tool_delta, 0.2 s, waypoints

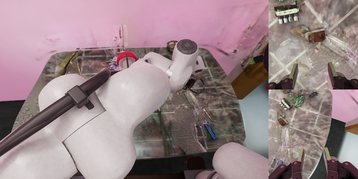R 523 548 482, -18 91 38, 90 0 43, 45. L 242 745 484, 17 97 20, 83 -4 -55, 66. Camera 855, 1 86 51, 100 -1 0

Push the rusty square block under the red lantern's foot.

R500500499500500500499 L511501509483511540499
